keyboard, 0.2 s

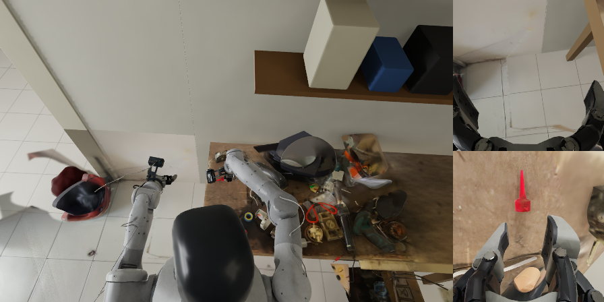R 29 1236 683, -19 96 22, -22 -26 94, 39. L -280 1145 642, 10 57 82, 99 4 -14, 126. Camera 1294, 2 83 56, 100 -3 0

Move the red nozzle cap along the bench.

R> a2 f7 w2 x1
